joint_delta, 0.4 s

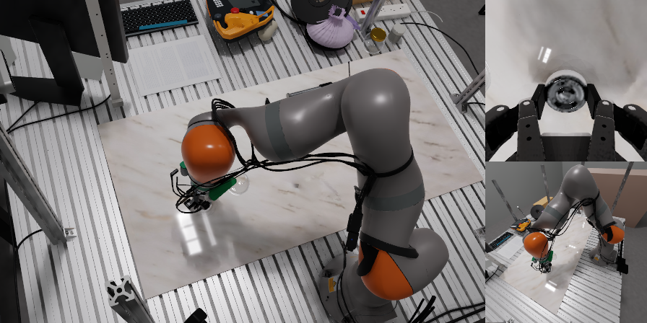R joints 10 48 47 -96 -43 56 -129, 392 361 30, 1 0 -100, -41 91 0, 52. Camera -64 549 1348, 38 -24 -90, -33 -94 11

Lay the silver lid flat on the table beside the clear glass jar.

R506512490498491488507460
